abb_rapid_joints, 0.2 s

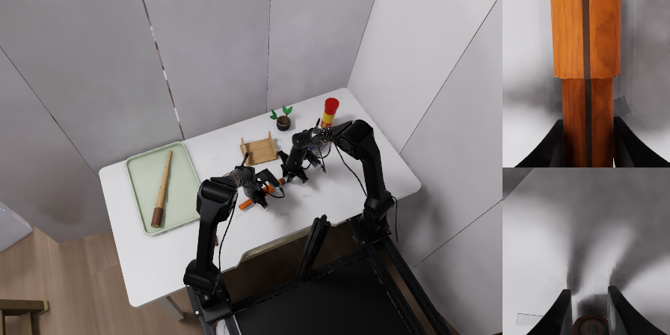R joints 22 118 -62 19 38 83, 306 -137 17, -5 21 -98, -97 -23 0, 21. L joints -43 120 -67 -14 31 45, 272 14 20, 4 -23 -97, -98 -22 1, 27. Camera -333 279 1292, 49 -20 -85, -38 -92 -1
T_ROB_R: MoveAbsJ [21.6,117.5,-62.1,19.2,37.9,83.1], vmax, fine, tool0;
T_ROB_R: g_MoveTo 20.8;
T_ROB_L: MoveAbsJ [-43.1,120.0,-66.6,-13.6,30.7,45.4], vmax, fine, tool0;
T_ROB_L: g_MoveTo 27.2;

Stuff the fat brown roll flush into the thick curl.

T_ROB_R: MoveAbsJ [23.5,117.0,-62.3,18.1,37.8,85.4], vmax, fine, tool0;
T_ROB_R: g_MoveTo 20.4;
T_ROB_L: g_MoveTo 15.8;
